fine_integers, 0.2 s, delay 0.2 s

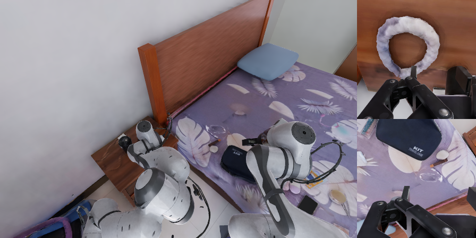R 346 -361 401, 47 1 -88, 3 100 2, 89. L 555 234 119, 32 18 -93, -73 68 -12, 64. Camera -106 -4 1115, 66 0 -75, -2 -100 -2
34554,-36073,40092,410,26551,190,8866,55533,23367,11876,-11324,25227,504,6446

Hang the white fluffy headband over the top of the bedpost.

34555,-36075,40096,408,26551,189,8869,55112,22205,11202,-16853,23886,581,6380
